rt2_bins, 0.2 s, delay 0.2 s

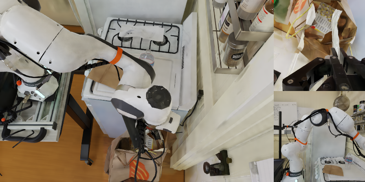R 584 -277 110, 0 3 -100, -38 93 3, 9. Camera 529 -504 909, -1 46 -89, 100 1 0

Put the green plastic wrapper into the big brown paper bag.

0 128 127 95 128 128 128 255
